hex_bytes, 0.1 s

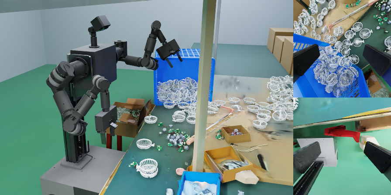R -206 725 1355, 2 100 1, -37 2 -93, 86. L 216 475 2036, 51 83 -21, -78 35 -51, 86. Camera 856, 0 34 94, 100 0 0

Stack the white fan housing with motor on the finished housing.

7FB7FC7F38007FB7FF7657FF8008018018007FF000
